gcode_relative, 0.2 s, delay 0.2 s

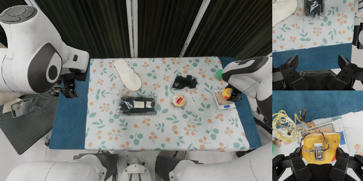R 442 -513 60, -1 1 -100, -99 10 1, 64. L 332 257 327, 0 0 -100, -100 1 0, 85. Camera 93 13 857, 39 2 -92, 5 -100 0

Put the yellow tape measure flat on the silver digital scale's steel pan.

T1 G91 G1 X-0.1 Y-0.1 Z-4.5 A0.0 B0.0 C0.0 S24.0
